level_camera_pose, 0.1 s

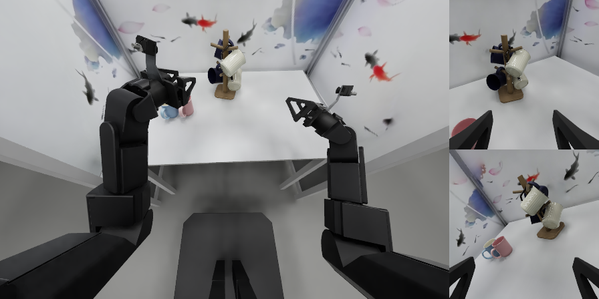R 240 314 367, -58 0 81, 70 51 50, 99. L -115 228 365, 49 16 86, 87 1 -49, 59. Base. Camera 553, 0 87 50, 100 0 0
R560578342442500581570551550099 L471557341549516586587501451059 B500500500

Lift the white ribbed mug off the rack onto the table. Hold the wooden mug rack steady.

L471557341549516586587501451060 B510502500
